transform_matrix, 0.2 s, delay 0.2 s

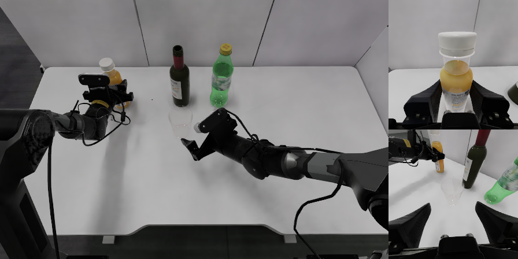R 349 25 106, 61 58 -54, 69 -72 0, 98. L 527 291 95, 94 -4 -33, -4 -100 0, 53. Camera 22 36 683, 50 0 -87, 1 -100 0
right matrix: 0.387 0.694 0.607 0.349 0.374 -0.720 0.585 0.025 0.843 0.001 -0.538 0.106; gripper: 0.098
left matrix: 0.326 -0.041 0.945 0.527 -0.016 -0.999 -0.038 0.291 0.945 -0.003 -0.326 0.095; gripper: 0.053

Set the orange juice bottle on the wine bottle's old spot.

right matrix: 0.379 0.694 0.612 0.338 0.374 -0.720 0.585 0.014 0.846 0.007 -0.533 0.121; gripper: 0.099
left matrix: 0.295 -0.040 0.955 0.526 -0.016 -0.999 -0.037 0.293 0.955 -0.004 -0.295 0.108; gripper: 0.013
